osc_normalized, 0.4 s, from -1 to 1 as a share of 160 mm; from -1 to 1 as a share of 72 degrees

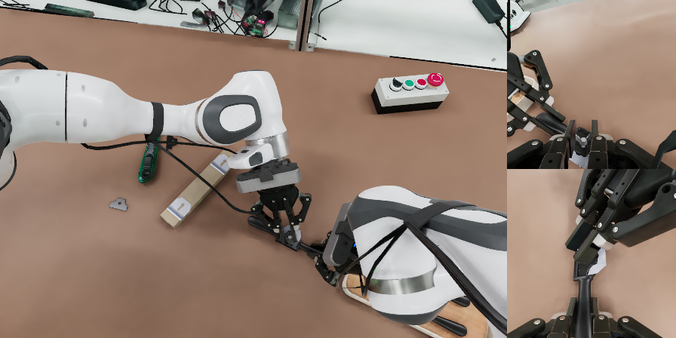R 363 -96 16, 16 55 -82, 96 -28 0, 19. L 380 -32 38, -71 -36 -61, -24 93 -28, 21. Camera 158 5 771, 45 8 -89, 17 -98 0

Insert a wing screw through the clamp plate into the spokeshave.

[0.000, 0.000, 0.000, 0.000, 0.000, 0.000, 1.00, 0.014, -0.002, -0.023, 0.000, 0.000, 0.000, 1.00]
